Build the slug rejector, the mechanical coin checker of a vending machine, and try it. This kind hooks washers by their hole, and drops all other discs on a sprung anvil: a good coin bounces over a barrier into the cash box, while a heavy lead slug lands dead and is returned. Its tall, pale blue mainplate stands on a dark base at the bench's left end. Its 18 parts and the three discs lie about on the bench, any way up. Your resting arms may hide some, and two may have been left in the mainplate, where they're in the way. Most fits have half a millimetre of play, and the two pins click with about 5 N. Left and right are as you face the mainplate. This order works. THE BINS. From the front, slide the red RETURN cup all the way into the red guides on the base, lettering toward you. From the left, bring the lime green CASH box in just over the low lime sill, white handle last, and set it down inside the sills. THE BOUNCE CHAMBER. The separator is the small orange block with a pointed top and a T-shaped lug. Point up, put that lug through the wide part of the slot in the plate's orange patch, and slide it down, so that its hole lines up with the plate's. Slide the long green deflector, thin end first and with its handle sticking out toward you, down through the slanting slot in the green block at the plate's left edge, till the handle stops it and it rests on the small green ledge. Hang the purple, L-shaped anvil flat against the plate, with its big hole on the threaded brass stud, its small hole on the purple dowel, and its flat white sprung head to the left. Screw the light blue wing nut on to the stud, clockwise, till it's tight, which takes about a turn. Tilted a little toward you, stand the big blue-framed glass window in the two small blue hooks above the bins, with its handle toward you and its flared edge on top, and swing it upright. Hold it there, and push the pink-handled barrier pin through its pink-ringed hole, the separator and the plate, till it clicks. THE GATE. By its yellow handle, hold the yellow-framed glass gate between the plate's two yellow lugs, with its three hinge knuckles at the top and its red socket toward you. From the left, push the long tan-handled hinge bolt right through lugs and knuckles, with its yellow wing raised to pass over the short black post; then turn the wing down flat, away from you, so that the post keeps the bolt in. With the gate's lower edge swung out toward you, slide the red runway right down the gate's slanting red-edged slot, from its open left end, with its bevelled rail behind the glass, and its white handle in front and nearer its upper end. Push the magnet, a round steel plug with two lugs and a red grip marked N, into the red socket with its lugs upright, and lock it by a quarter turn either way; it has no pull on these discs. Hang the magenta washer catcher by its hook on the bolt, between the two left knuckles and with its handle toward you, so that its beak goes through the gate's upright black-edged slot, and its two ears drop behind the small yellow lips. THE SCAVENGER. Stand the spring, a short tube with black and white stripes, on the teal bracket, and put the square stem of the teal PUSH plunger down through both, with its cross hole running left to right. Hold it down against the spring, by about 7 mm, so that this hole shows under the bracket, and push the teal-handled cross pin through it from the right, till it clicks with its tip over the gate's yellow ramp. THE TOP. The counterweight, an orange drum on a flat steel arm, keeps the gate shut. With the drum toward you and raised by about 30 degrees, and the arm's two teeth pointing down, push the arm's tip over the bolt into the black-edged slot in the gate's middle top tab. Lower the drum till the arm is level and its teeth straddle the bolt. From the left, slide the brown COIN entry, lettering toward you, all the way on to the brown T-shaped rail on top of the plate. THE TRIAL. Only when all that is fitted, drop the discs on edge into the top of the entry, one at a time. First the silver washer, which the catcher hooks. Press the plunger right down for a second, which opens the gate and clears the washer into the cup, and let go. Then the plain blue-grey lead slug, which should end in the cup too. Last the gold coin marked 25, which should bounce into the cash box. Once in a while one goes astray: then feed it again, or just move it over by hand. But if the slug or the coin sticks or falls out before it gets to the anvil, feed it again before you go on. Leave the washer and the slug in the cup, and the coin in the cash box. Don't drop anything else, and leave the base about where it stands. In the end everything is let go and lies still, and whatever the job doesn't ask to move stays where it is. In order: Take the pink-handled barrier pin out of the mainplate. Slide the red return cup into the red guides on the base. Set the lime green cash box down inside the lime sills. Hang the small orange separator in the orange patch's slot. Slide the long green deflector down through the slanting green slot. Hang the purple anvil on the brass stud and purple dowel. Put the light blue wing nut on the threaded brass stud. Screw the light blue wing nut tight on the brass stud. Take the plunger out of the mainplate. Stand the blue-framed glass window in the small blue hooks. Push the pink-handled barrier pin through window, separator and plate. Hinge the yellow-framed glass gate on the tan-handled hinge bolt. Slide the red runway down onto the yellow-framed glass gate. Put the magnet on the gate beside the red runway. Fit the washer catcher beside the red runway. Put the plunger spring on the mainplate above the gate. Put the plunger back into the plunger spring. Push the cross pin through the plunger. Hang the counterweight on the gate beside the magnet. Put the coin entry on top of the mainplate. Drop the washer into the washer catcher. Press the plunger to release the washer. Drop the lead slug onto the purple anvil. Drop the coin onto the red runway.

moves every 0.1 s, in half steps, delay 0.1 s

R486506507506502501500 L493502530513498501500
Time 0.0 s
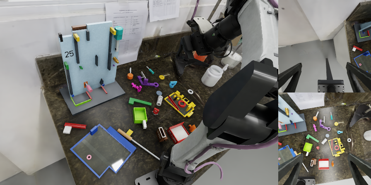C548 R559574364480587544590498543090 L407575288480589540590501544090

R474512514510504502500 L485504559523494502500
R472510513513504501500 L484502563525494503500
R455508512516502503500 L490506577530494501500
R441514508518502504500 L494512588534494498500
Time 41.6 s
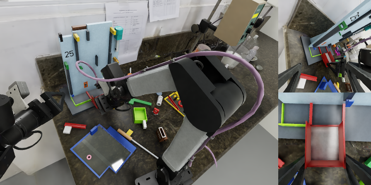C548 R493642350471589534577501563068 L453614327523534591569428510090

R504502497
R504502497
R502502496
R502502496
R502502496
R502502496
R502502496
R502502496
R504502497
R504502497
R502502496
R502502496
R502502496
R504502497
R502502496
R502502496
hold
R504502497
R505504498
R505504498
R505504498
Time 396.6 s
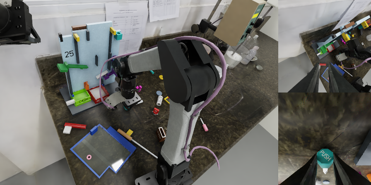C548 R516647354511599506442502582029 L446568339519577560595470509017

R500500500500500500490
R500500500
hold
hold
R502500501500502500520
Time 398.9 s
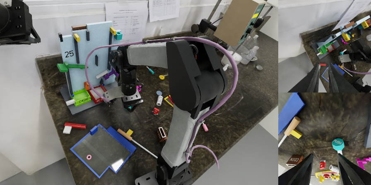C548 R517634345518598495476509597048 L446568339519577560595470509017

R480464473504560502500
R480468473502560501500
R476468476504560502500
R473474477502558501500
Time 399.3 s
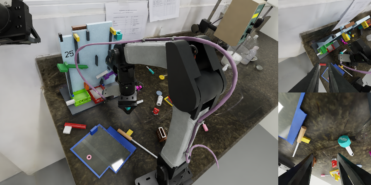C548 R515632341519598490503510599048 L446568339519577560595470509017

R473478477502558501500
R471480477500558500500
R473484478500560500500
R473488478498558499495
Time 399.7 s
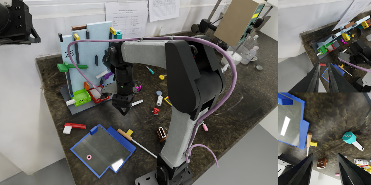C548 R513630337517597485530509595048 L446568339519577560595470509017

R473490478496558498495
R470492479496558500500
R470492479497558501500
R470492479497556501500
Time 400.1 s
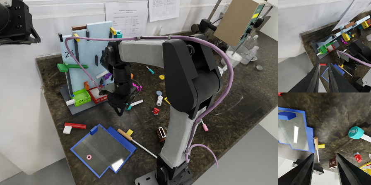C548 R510630334514597479555510583044 L446568339519577560595470509017

R470492479498556499500
R469492481496556498500
R469494481496556498500
R469494481496558498494
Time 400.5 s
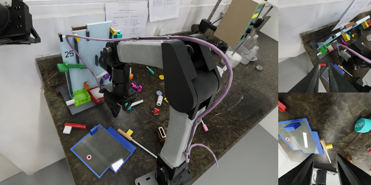C548 R507630332510596475575509566044 L446568339519577560595470509017

R469494481496558498494
R467494480496558498500
R469496481496560498500
R469496481496560500500
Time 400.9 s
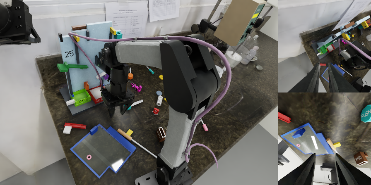C548 R504630329505595471590508543038 L446568339519577560595470509017

R469498481497560501500
R466498482499558502500
R463494485502558501500
R460492490503558504494
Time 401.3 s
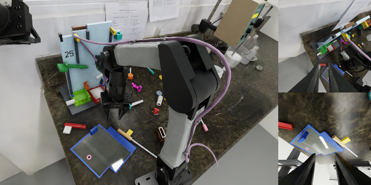C548 R501632325500594466599504513037 L446568339519577560595470509017

R461490493503560504494
R460492495503560504500
R458494496503560504500
R456496499505558504500
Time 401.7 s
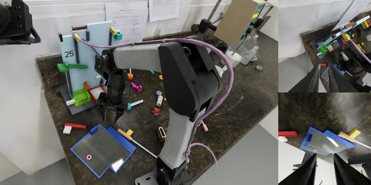C548 R498633323494594466599501488033 L446568339519577560595470509017

R455496501505558504500
R454498505505558504500
R453500507504556506500
R461498508506542507500
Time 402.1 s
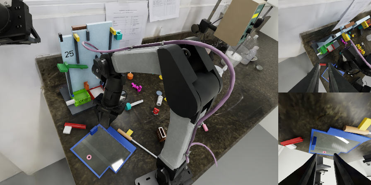C548 R494635322488594467593498462033 L446568339519577560595470509017

R464496510506534507500
R466494511507528508500
R467496509506526507500
R472496509506522507500
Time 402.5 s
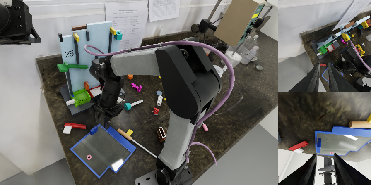C548 R491636322484594469586498448033 L446568339519577560595470509017

R472498507504518506500
R476502504504516506500
R479502501503512504500
R482500500503508504500
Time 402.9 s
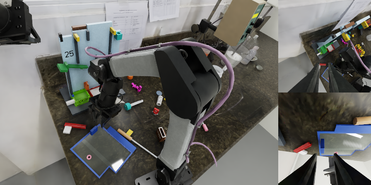C548 R489637323482594471581497441033 L446568339519577560595470509017

R484498501504504506500
R486498502504502506500
R488498503504502506500
R488496503504500506500
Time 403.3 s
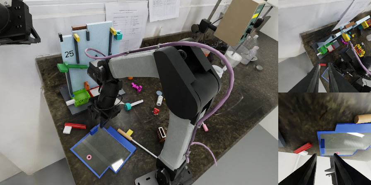C548 R489638323482594471580498440033 L446568339519577560595470509017

R488496503
R490494502
R493494501
R497494501
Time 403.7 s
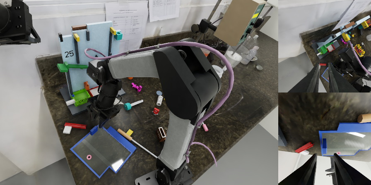C548 R488638323480594472580499440033 L446568339519577560595470509017

R497494501
R499494502
R499494502
R499496502
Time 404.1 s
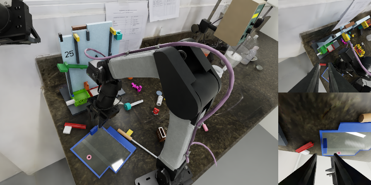C548 R488637323479594472580500440033 L446568339519577560595470509017

hold
hold
hold
R491516500502502501500
R483530499503502504500
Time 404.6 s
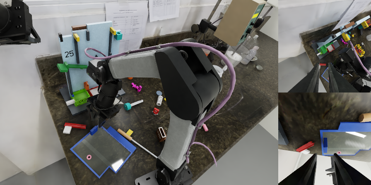C548 R487637323479594473580501440033 L446568339519577560595470509017

R480536500
R484540497
R488540497
R495542491
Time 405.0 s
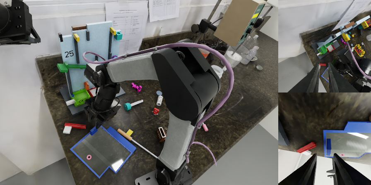C548 R485641322477594475580504440033 L446568339519577560595470509017

R497538492
R498532495
R501530494495500496500
R502530490496500494500
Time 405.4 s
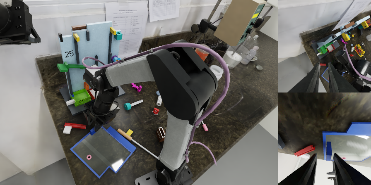C548 R484644321476594475580504440033 L446568339519577560595470509017

R506532487494500493500
R506530487494500493500
R506526492494500493500
R505522494496500494500
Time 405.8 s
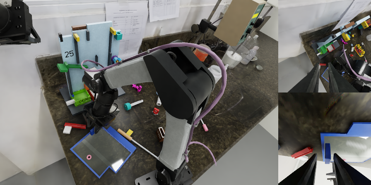C548 R484645320477594474580503440033 L446568339519577560595470509017

R504518495496500494500
R506518496495500496500
R506516496495500496500
R506518496495500496500
R505514498
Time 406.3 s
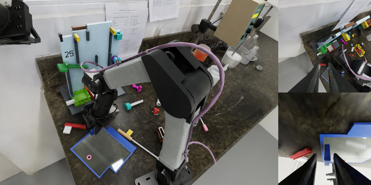C548 R485647320479594473580501440033 L446568339519577560595470509017

R503508499
hold
hold
R502500501500500500467
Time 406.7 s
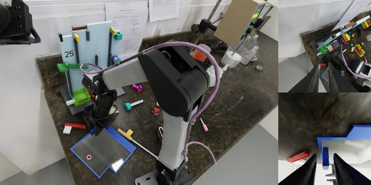C548 R485648319479594472580500440022 L446568339519577560595470509017

R502500501500500500467
R500500500500500500489
R500500500500500500491
R500500500500500500491
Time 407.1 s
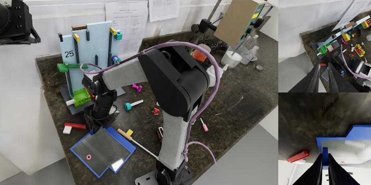C548 R485648319479594472580500440010 L446568339519577560595470509017

R500500500500500500491
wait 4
R505486498499500497491
R510470493498500495491
R511458496503500495491
R510444498507498494491
R508430502519494498491
R507420503527490499491
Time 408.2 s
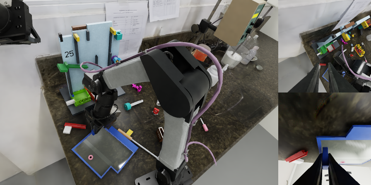C548 R487644319482595474581499441010 L446568339519577560595470509017

R512416499536486499491
R518418495541484497491
R521422492546482495491
R526426492547480493491
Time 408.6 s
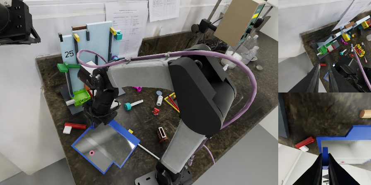C548 R486633319481598491585512449010 L446568339519577560595470509017

R523428498550480492491
R522428506554480494491
R517430510554480497491
R516432514556480498491
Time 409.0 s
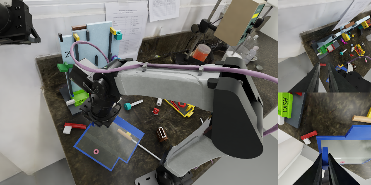C548 R488623316482598511591521463010 L446568339519577560595470509017

R509432519558480499491
R505434522560478499491
R500434529562478500491
R495432533563480503491
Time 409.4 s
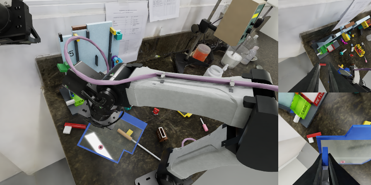C548 R489616315480593530595526481010 L446568339519577560595470509017

R487430538564480506491
R481428540565480508491
R477428544566480509491
R474428545566480509491
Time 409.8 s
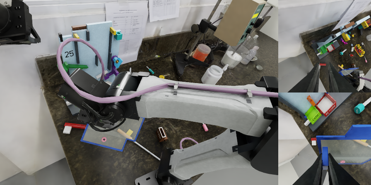C548 R487611318474583550596528503010 L446568339519577560595470509017

R469426547567480512491
R465424547568480514491
R462424548568480516491
R459422549567480518491
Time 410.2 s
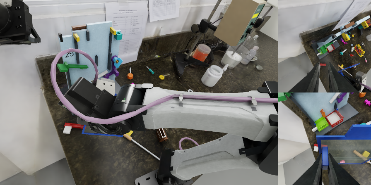C548 R485610321467571562595526520010 L446568339519577560595470509017

R459420549564482519491
R460420548561484520491
R460418548559488521491
R463418547555490524491
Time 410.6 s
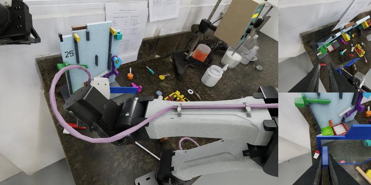C548 R481609324458557570590519539010 L446568339519577560595470509017

R465418547553492525491
R468420549551494524491
R469422547548494525491
R468424545548494525491
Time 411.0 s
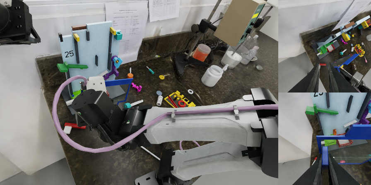C548 R477609329451544575586513549010 L446568339519577560595470509017

R467424542545494526491
R464424538545492527491
R463422536544490529491
R464420534544490529491
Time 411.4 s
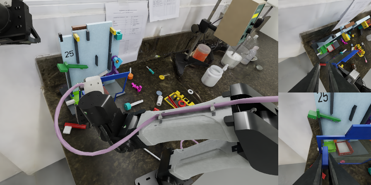C548 R475610334447534578584505555010 L446568339519577560595470509017

R466422535542490528491
R467422533539490529491
R467432538535492530491
R467440538529494527491
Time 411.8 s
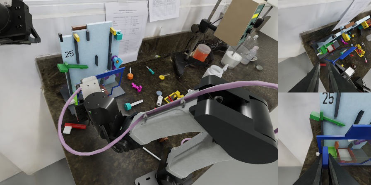C548 R471613338442526577580499560010 L446568339519577560595470509017

R473436529525498527491
R475434526522500528491
R475432526520500529491
R476438528519502526491
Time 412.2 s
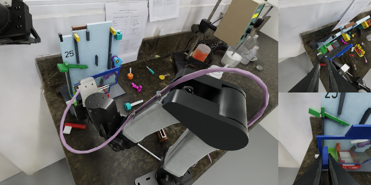C548 R469616341441523577579498561010 L446568339519577560595470509017

R478442527515502525491
R481440522514502522491
R484446519512502521491
R484452519511504519491
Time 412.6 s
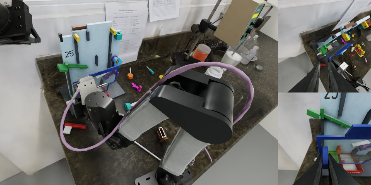C548 R468616343441521578579498561010 L446568339519577560595470509017

R484456521511504519491
R485462522510504516491
R488464521508504515491
R492462516507504514491
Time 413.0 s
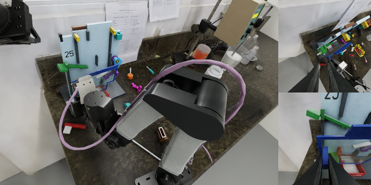C548 R467616344441520578579498561010 L446568339519577560595470509017

R493462514507502514491
R494462513507502514491
R494464513507502514491
R494464513507504514491
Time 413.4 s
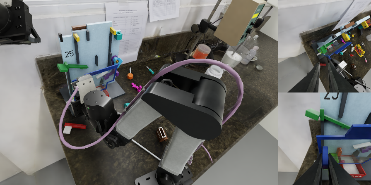C548 R467616344441520578579498561010 L446568339519577560595470509017

R493464510507504514491
R494464508507502512491
R495466506507502512491
R497470505507502510491
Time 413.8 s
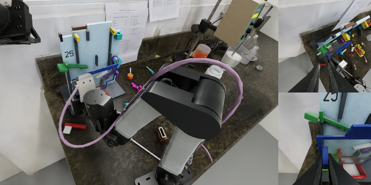C548 R466615345441518578580500560010 L446568339519577560595470509017

R496476503506502507491
R499484502505502504491
R500490500
R501494498
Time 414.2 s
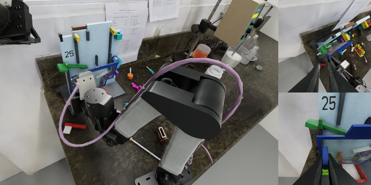C548 R466612346441514579580502559010 L446568339519577560595470509017

hold
hold
hold
hold
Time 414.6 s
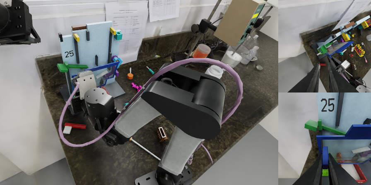C548 R466612346441514580581501559010 L446568339519577560595470509017

R496502505
R493502510
R489502515499498497491
R487506514
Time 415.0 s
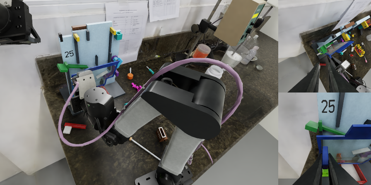C548 R465610347441512580581501559010 L446568339519577560595470509017

R490520513496496494491
R490532511495496491491
R492538507493496490491
R492532503494496493491
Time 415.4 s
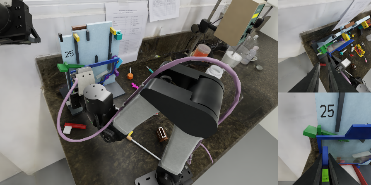C548 R464611349442513580581501559010 L446568339519577560595470509017

R493524501494496493491
R493520501495496496491
R493520501495498496491
R496520500495498496491
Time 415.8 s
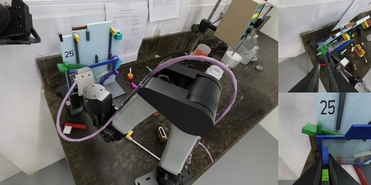C548 R464611349441513580581501559010 L446568339519577560595470509017

R496522500495498496491
R496518500495498496491
R498512499
R500506500
